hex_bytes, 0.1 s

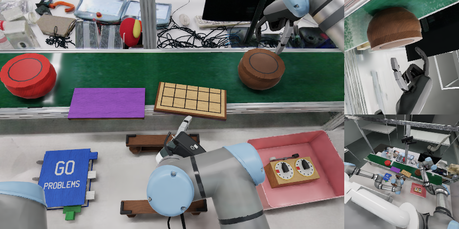R 360 497 608, -23 92 -32, -38 21 90, 81, tips -31 82 209, -28 177 208, -24 122 123, -45 121 109, -64 116 91. L 77 610 345, 9 0 100, -3 100 1, 46, tips 39 99 199, 35 159 200, 26 121 120, 47 120 105, 66 113 87. Camera 623, 4 85 53, 100 -5 0

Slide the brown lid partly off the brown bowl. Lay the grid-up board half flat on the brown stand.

8008008008008008002E080080080080080080080080080080080080080080080080F80E8078017E37EA8C4800800800800800800800800800800800800800800800
